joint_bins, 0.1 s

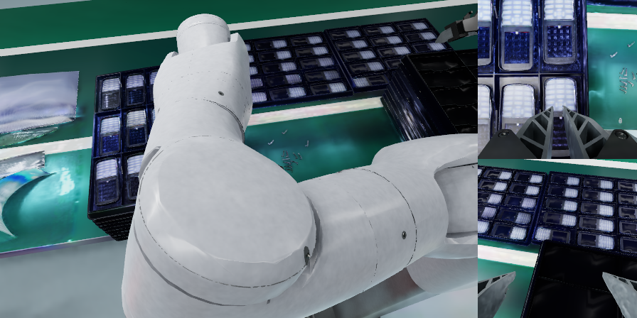R joints -35 -28 47 -122 145 48 -82, 454 -192 283, 56 9 -82, 15 -99 -1, 82. L joints 58 30 -46 -119 -124 56 14, 299 421 232, 26 1 -97, 2 -100 0, 9. Camera -125 440 762, 55 -9 -83, -17 -99 -1

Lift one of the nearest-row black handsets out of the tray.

128 128 128 128 128 128 128 253 135 135 128 128 133 122 118 27
